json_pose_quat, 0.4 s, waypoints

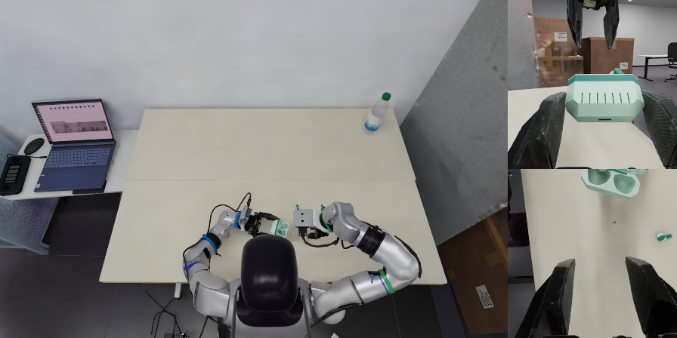R 203 -128 187, 5 32 -95, 100 -3 5, 36. L 230 -28 138, -28 -92 27, -96 29 0, 53. Camera -98 26 1049, 52 1 -85, 0 -100 -2
{"right": {"position": [0.203, -0.128, 0.187], "rotation": [0.098, -0.705, -0.690, -0.133], "gripper": 0.036}, "left": {"position": [0.230, -0.028, 0.138], "rotation": [0.639, 0.359, -0.487, 0.475], "gripper": 0.053}}

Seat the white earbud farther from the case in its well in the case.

{"right": {"position": [0.240, -0.185, 0.192], "rotation": [0.018, -0.790, -0.567, -0.232]}, "left": {"position": [0.230, -0.024, 0.137], "rotation": [0.638, 0.363, -0.484, 0.476], "gripper": 0.038}}
